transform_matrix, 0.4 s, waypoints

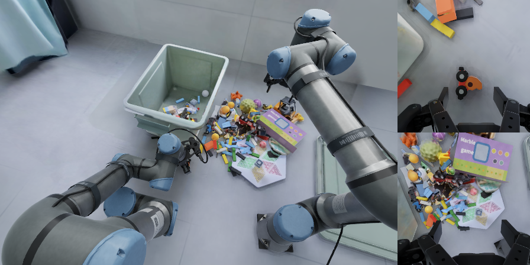R 440 -250 370, 0 0 -100, -48 -88 0, 87. L 256 112 58, 24 -13 -96, -84 -53 -14, 69. Camera -185 27 980, 56 3 -83, 10 -99 3
right matrix: 0.878 -0.479 -0.005 0.440 -0.479 -0.878 0.000 -0.250 -0.004 0.002 -1.000 0.370; gripper: 0.087
left matrix: 0.492 -0.836 0.244 0.256 -0.837 -0.531 -0.132 0.112 0.240 -0.139 -0.961 0.058; gripper: 0.069

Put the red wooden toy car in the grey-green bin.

left matrix: 0.491 -0.836 0.244 0.264 -0.837 -0.531 -0.133 0.107 0.241 -0.139 -0.961 0.022
